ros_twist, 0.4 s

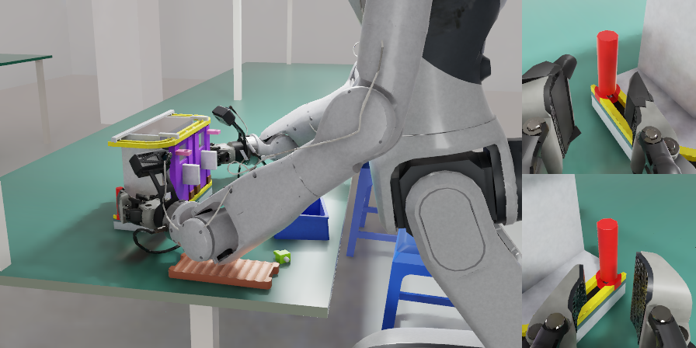R 512 -155 70, 76 65 0, 65 -76 0, 31. L 500 176 68, 88 -48 -1, -48 -88 -1, 31. Camera -28 1159 452, 25 -92 -29, -97 -26 0

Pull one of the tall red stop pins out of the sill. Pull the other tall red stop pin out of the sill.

right_twist: {linear: {x: 0.030, y: 0.032, z: -0.002}, angular: {x: 0.00, y: 0.00, z: 0.00}}
right_gripper: {position: 0.030}
left_twist: {linear: {x: 0.035, y: -0.028, z: 0.005}, angular: {x: 0.00, y: 0.00, z: 0.00}}
left_gripper: {position: 0.030}
